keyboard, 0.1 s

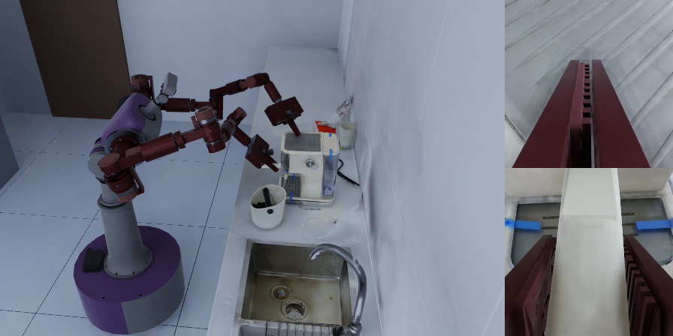R 108 1155 1694, 72 68 -12, -16 0 -99, 25. L 201 992 1727, 49 62 -61, -78 0 -63, 0. Base. Camera 1286, 0 56 83, 100 0 0

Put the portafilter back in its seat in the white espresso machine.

R> a1 r2 w1 k1 l3 x25 L> s1
